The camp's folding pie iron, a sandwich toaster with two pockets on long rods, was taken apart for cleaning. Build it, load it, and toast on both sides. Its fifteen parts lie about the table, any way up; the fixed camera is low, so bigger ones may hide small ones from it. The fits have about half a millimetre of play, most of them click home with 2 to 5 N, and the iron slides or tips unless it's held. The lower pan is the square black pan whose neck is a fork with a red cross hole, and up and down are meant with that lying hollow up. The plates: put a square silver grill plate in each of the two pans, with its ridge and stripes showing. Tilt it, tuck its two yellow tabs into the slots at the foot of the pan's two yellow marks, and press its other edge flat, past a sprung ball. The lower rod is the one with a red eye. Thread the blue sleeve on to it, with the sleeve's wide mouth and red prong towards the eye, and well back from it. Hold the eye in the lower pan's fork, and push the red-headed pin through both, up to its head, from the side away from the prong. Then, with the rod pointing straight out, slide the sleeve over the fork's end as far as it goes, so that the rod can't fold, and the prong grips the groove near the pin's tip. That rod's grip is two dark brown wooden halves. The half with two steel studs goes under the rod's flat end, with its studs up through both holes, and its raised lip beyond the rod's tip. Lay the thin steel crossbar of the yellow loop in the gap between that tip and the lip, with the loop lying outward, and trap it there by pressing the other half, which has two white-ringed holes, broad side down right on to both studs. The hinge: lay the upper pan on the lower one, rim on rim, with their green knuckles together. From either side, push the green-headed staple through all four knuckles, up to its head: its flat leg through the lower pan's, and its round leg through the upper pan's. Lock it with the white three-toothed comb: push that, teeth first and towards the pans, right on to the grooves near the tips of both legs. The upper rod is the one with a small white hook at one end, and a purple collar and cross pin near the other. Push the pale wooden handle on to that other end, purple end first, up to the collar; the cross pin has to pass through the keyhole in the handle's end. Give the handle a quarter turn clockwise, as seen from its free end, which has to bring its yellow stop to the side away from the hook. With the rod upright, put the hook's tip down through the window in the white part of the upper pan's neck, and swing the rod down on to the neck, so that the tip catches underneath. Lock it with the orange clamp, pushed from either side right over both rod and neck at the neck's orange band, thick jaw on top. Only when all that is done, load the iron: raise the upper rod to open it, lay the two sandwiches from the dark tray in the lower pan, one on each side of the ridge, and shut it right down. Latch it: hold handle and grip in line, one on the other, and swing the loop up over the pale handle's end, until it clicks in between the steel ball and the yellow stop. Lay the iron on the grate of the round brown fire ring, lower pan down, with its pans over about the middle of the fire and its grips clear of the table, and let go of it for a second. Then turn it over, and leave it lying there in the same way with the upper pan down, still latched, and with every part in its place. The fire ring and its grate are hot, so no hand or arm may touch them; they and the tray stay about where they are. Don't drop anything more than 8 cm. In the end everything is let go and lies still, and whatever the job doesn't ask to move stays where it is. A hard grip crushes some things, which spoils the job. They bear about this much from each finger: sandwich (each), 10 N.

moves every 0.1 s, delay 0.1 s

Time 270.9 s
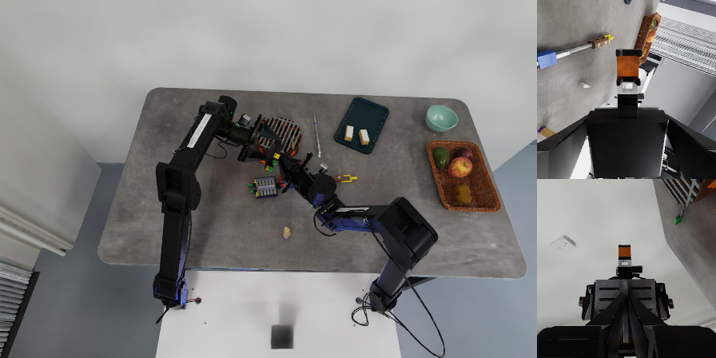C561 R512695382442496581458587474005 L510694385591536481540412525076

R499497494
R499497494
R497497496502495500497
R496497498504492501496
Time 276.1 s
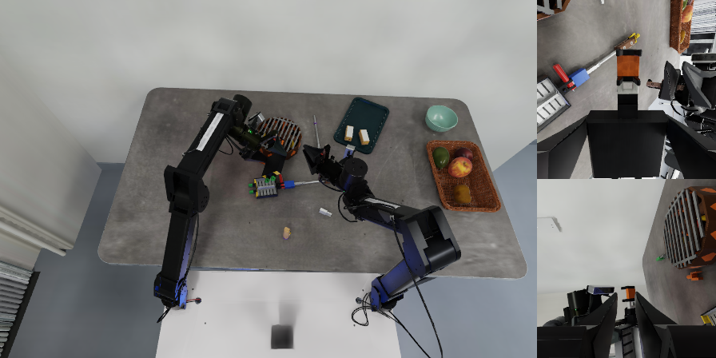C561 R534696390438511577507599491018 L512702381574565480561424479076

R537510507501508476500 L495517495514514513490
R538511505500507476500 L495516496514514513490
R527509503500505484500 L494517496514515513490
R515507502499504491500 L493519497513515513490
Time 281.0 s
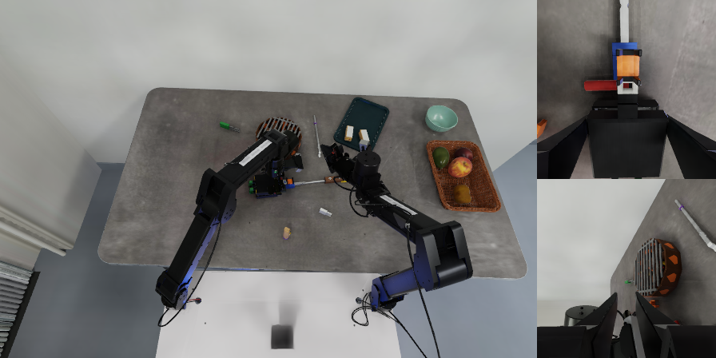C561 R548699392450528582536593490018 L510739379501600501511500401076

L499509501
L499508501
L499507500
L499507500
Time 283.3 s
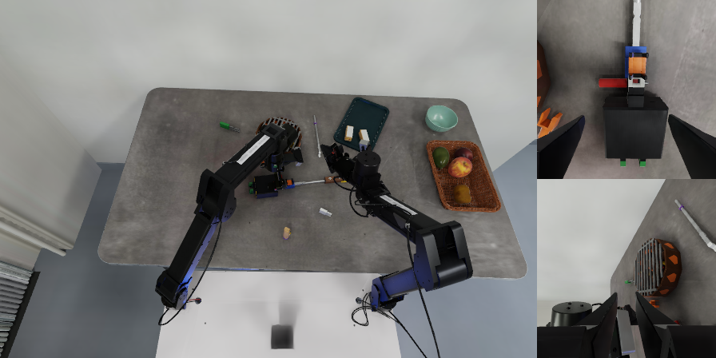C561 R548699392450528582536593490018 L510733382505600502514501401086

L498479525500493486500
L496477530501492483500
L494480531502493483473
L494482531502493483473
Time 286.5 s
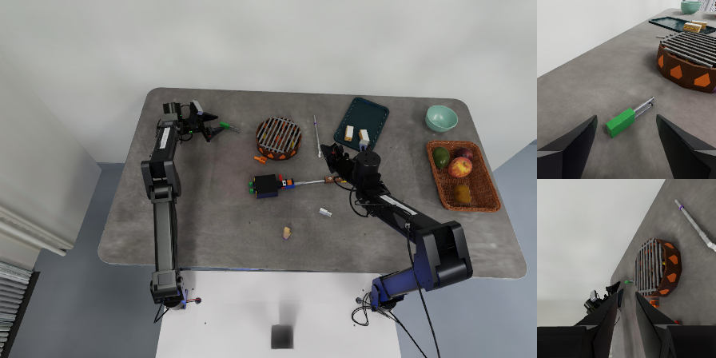C561 R548699392450528582536593490018 L458736446581538545548501412060

L497506501
L497505502502501498500
L497506501
L497507501502500498500
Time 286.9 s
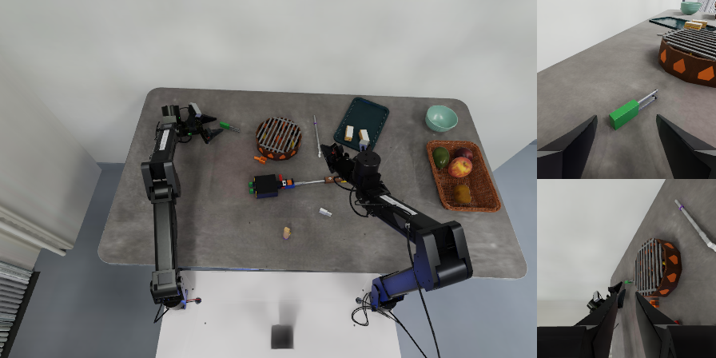C561 R548699392450528582536593490018 L456739446582537545548500412060

L499504501
hold
hold
hold
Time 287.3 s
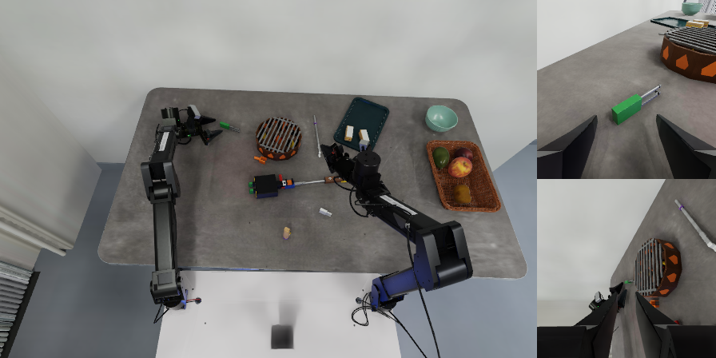C561 R548699392450528582536593490018 L456740447582535546548501412060

hold
hold
hold
hold
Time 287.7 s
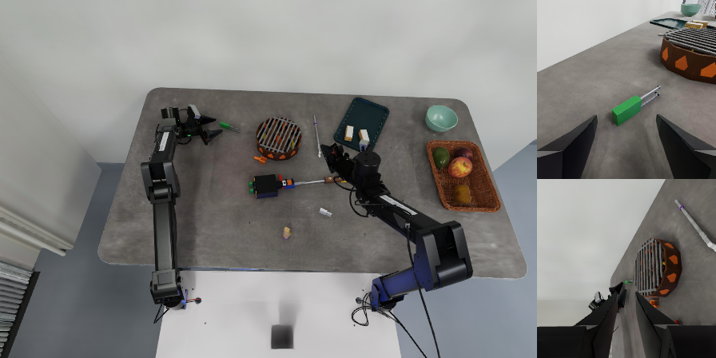C561 R548699392450528582536593490018 L456740447582535545548501412060

hold
L506504502
L511506505
L511505505
L510504504
L506503505
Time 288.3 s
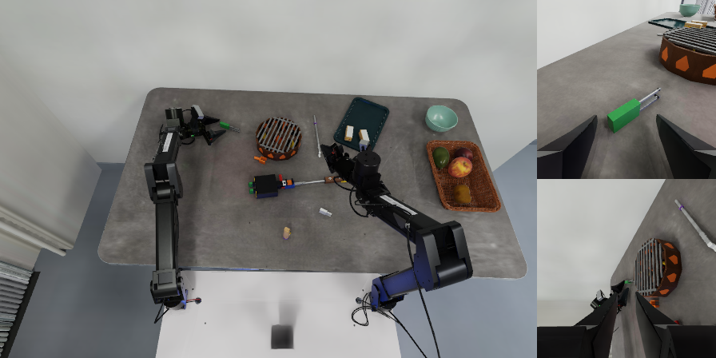C561 R548699392450528582536593490018 L459741447583534544547500412060

L505504506
L506505505
L505504503
L505503503
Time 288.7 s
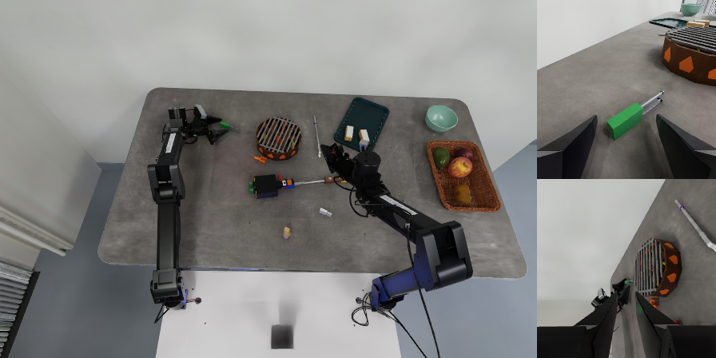C561 R548699392450528582536593490018 L461743449583534545547501412060

L505503504
L505503503
L503503502499499501495
L501501501499499501495
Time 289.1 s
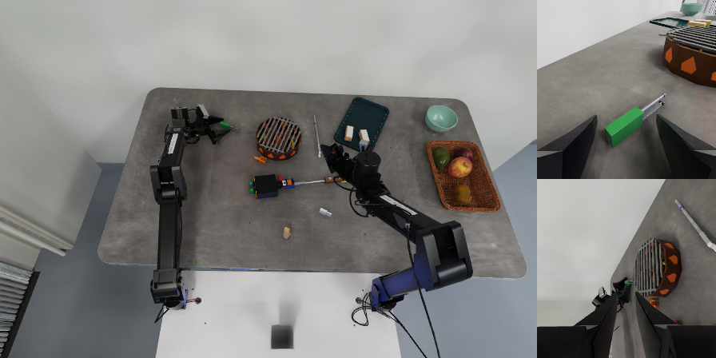C561 R548699392450528582536593490018 L463743450583534545547501412059

L499502501499499501490
L499502501499499501490
L499501501500499501490
L500501500500500501490
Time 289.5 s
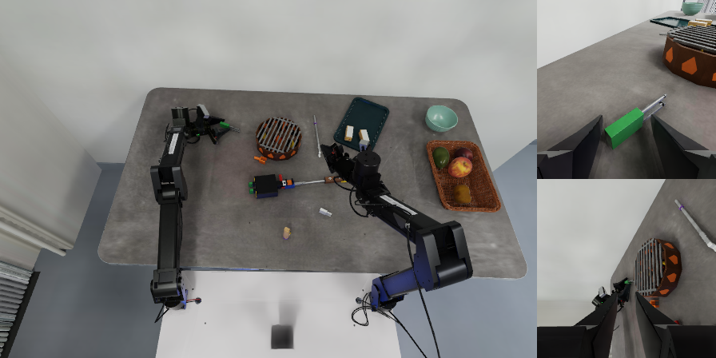C561 R548699392450528582536593490018 L463743450582535545548501412047

L500500500500500500490
L500498501501500500490
L500500500500500500490
L500500500500500500490
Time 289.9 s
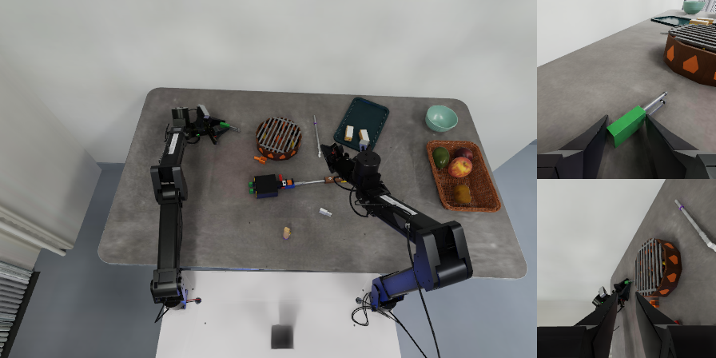C561 R548699392450528582536593490018 L463744450582535545548501412037

L500500500500500500495
L500500500500500500495
L500500500500500500495
L500500500500500500505
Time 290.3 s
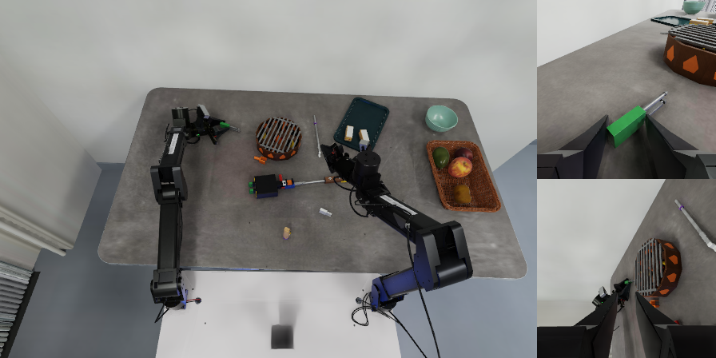C561 R548699392450528582536593490018 L463744450582535545548501412036

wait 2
L503490501498498502500
L507480502496495503500
L512478502492490505500
L516475503492487506500
L515478503492484506500
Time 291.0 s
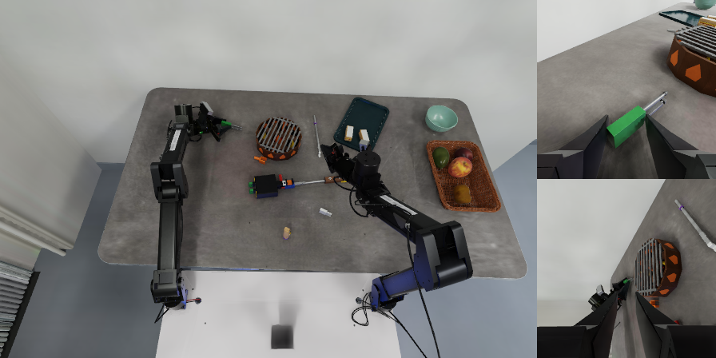C561 R548699392450528582536593490018 L466741450576544548555496417036

L513482501492482506500
L510485498493480506500
L508485496494479506500
L506486493495479506500
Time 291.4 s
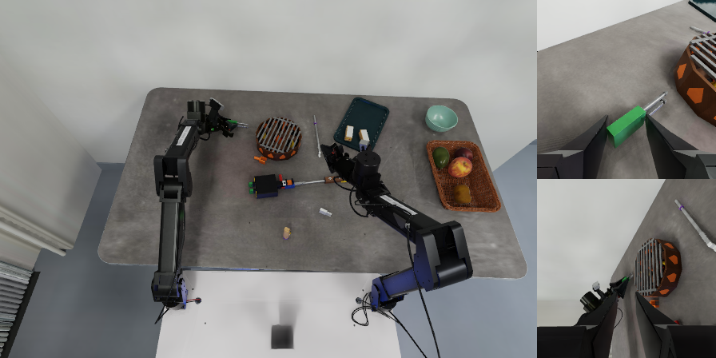C561 R548699392450528582536593490018 L471738448559558556572492431036

L504489491496478505500
L500492487498477505500
L498493485500477504500
L496491483502477504500
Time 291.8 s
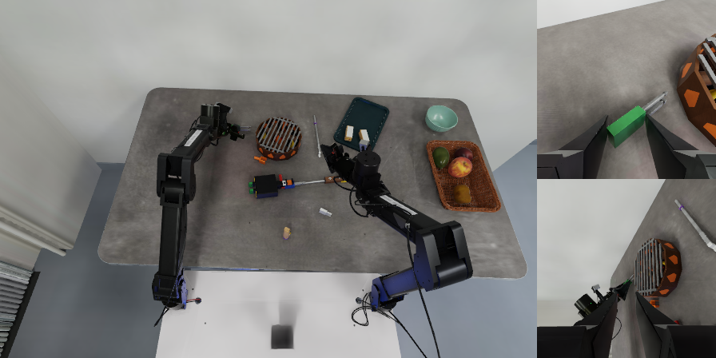C561 R548699392450528582536593490018 L473738441537568563588495453036

L495489481503476504500
L492487477505476503500
L490487475506476503500
L487486473507476502500
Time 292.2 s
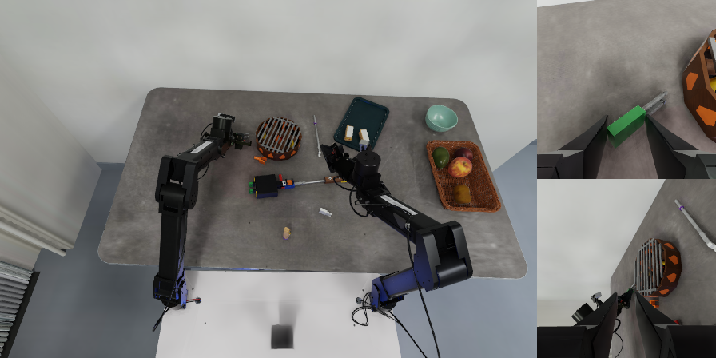C561 R548699392450528582536593490018 L471739430514570570598502478036

L485485472509476502500
L489484483508484501500
L488485483509485500500
L485486477510483500500
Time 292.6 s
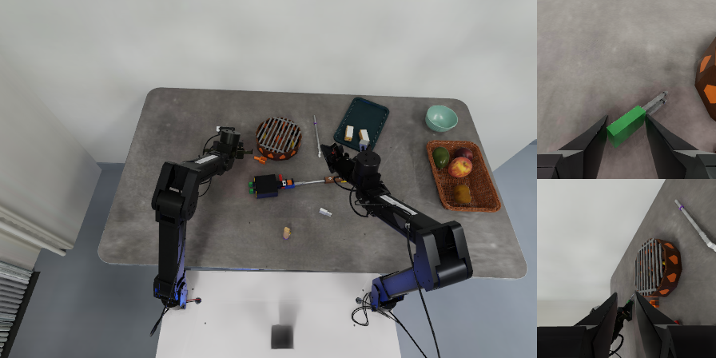C561 R548699392450528582536593490018 L467738419494567574600507501036

L487487479509484501500
L488489479510485500500
L484491475511484500500
L484492476511484501500
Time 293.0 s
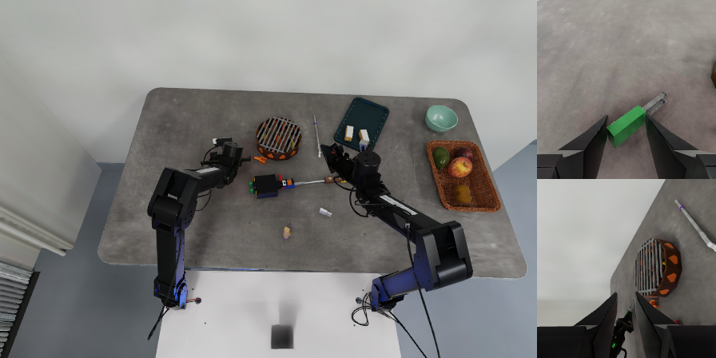C561 R548699392450528582536593490018 L463738409480562576598510518036

L484492477512485500500
L482493474513485500500
L481494473513485500500
L482493472513485500500
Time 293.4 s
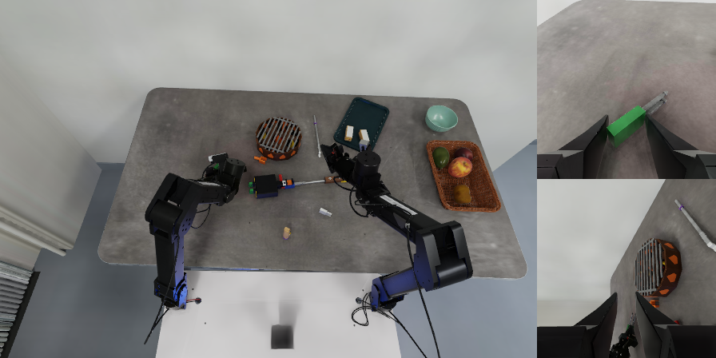C561 R548699392450528582536593490018 L457740397466554577593510535036

L482492473514486500500
L482492474513487500500
L486492482511489499500
L488493486510491499500
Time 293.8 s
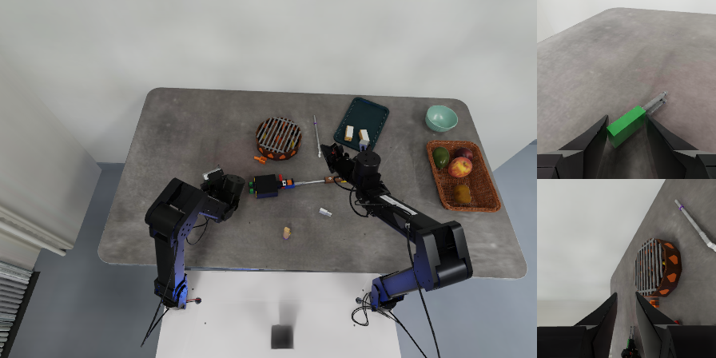C561 R548699392450528582536593490018 L451741386454545576587508548036

L490494488509493499500
L490495488508493500500
L492496491507494500500
L493496492506495500500
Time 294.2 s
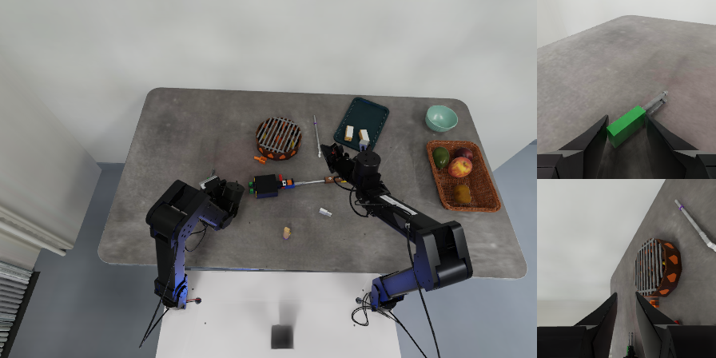C561 R548699392450528582536593490018 L449741381449540576584504554036

L493496493505495500500
L493496494505496500500
L493497494505496500500
L494497493505496500500
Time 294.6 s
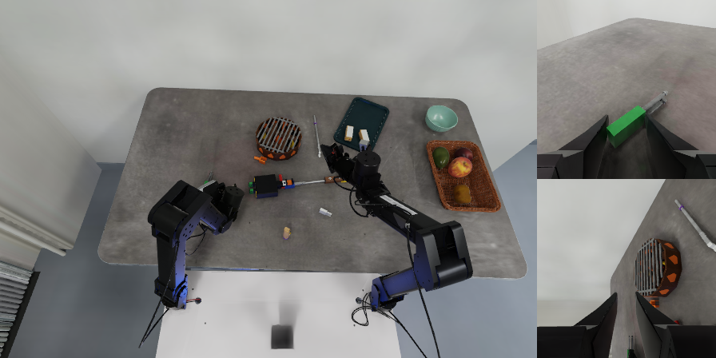C561 R548699392450528582536593490018 L447742378447538576583503556036

L495495495505496500500
L496495498504497500500
L497494500503497500500
L497495500503497500500
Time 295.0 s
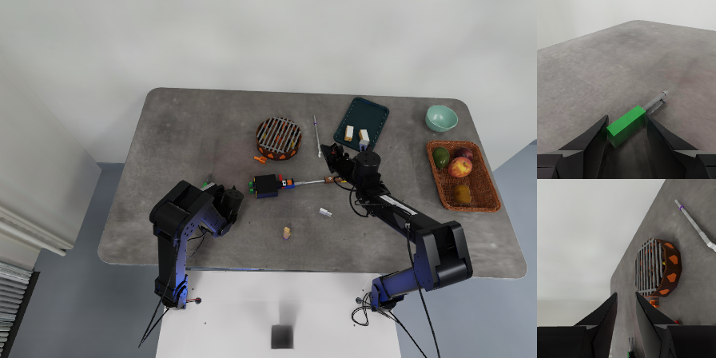C561 R548699392450528582536593490018 L446742377446537576582501557036

L497495499502497500500
L497495499503498500500
L498496500
L499496501
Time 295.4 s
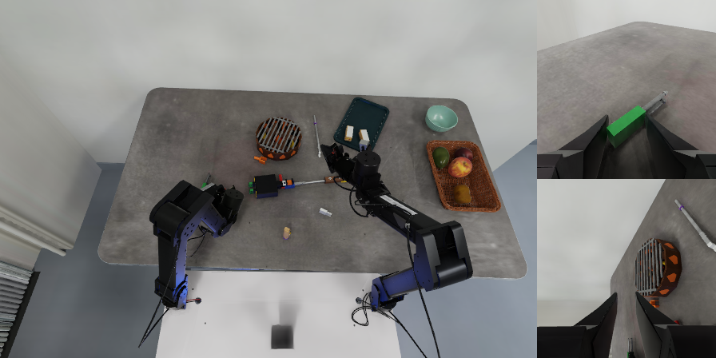C561 R548699392450528582536593490018 L446742377445536576581500559036

L499497500
L499498500
hold
hold
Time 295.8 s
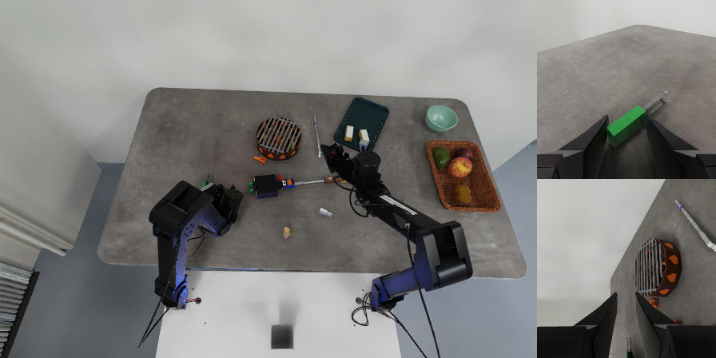C561 R548699392450528582536593490018 L446741377445535576581499559036

hold
L500503500
L500506500
L500508500
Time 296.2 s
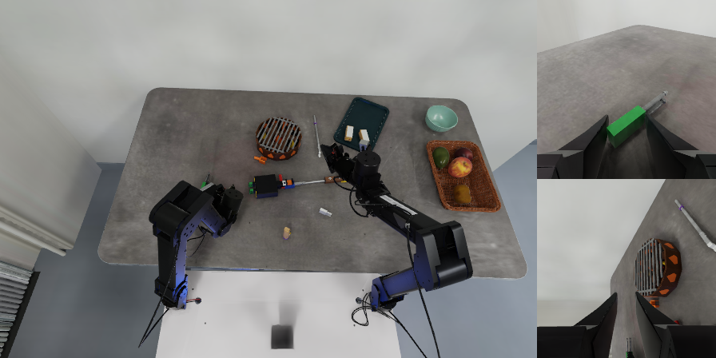C561 R548699392450528582536593490018 L446741377445534576581499559036

L500508500
L500507500
L500504500
L500502500
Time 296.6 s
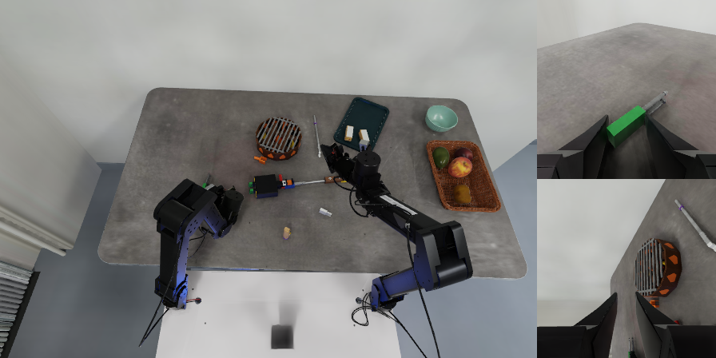C561 R548699392450528582536593490018 L446743377445534576581499559036

hold
hold
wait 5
L500500500500500500514
L500499500
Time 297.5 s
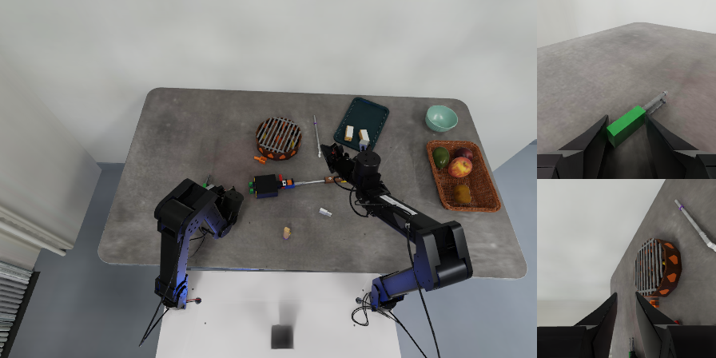C561 R548699392450528582536593490018 L446743377445534576581499559038

L500500500500500500511
hold
hold
hold
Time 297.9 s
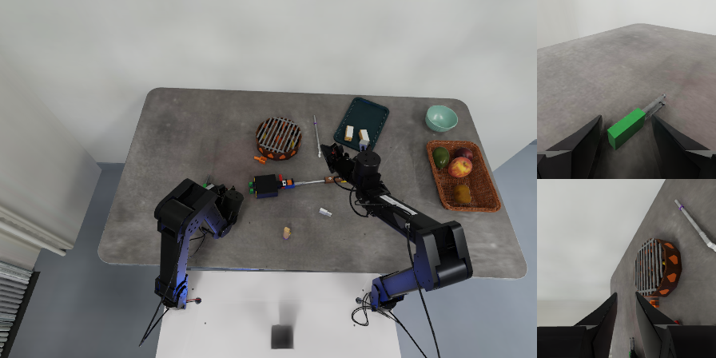C561 R548699392450528582536593490018 L446743377444534576580499560050

hold
L505498494
L510495488
L511493487498500500500
L509493489498500500500
L506492495495501501500
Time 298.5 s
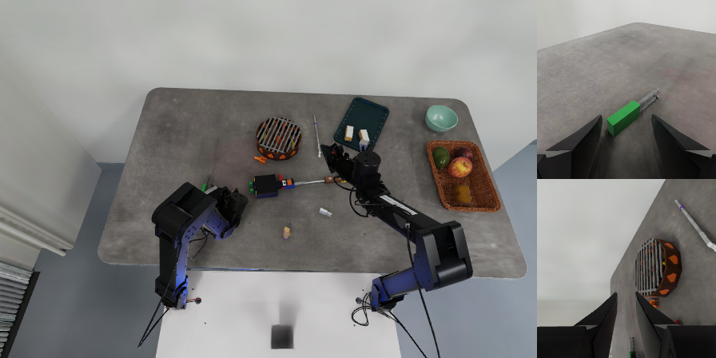C561 R548699392450528582536593490018 L449741374445535576581501558050

L506491499493502501500
L504486505488505502500
L502484508484507502500
L499483508480509502500
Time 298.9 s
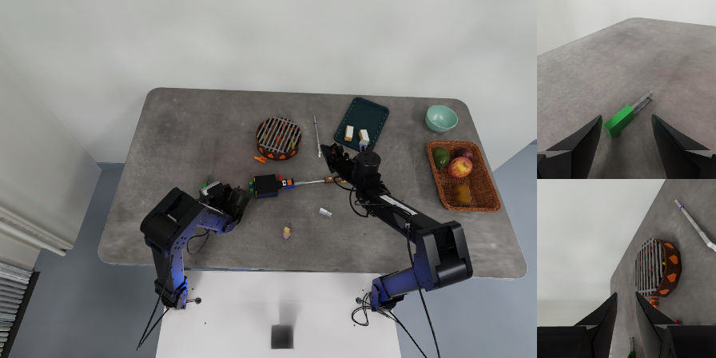C561 R548699392450528582536593490018 L451736375447542574583507555050

L497484506478510503500
L495490503478511502495
L495494501478511501495
L496500500478512500490
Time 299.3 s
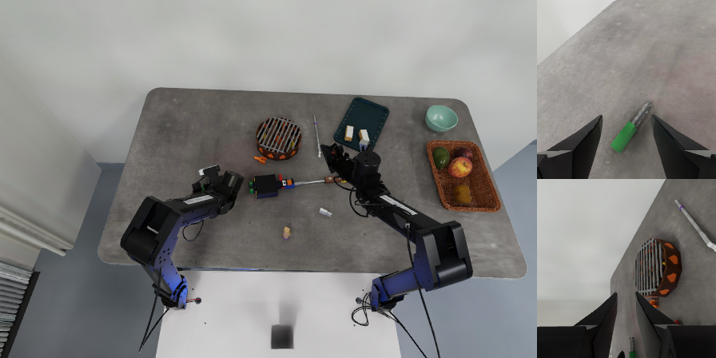C561 R548699392450528582536593490018 L449730378454558567588521543048

L497502500479512499490
L498503498480513497493
L498502497481513496500
L499501496482514495500
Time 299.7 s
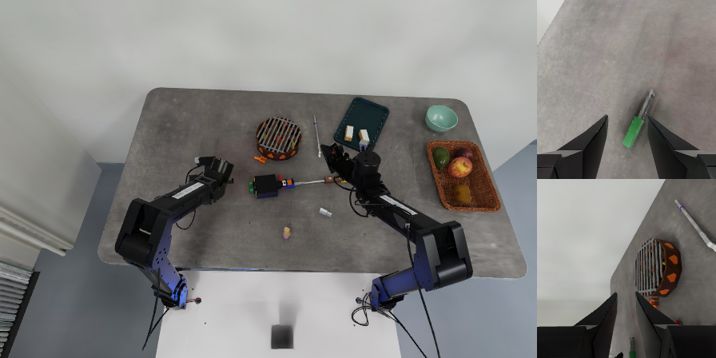C561 R548699392450528582536593490018 L447731378464575555593528524037

L499500495482514494500
L500500492483514492500
L500501490483514491500
L502506487484515489500
